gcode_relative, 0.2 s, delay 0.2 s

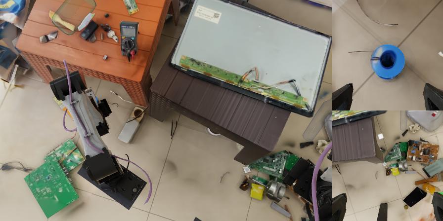R 271 -244 276, 45 0 -89, -1 -100 -1, 90. L 174 488 -282, 32 54 -78, 86 -51 0, 74. Camera 53 29 1021, 21 14 -97, 56 -83 0

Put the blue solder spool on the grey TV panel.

T2 G91 G1 X5.1 Y9.2 Z-14.4 A0.0 B0.0 C0.0 S73.9
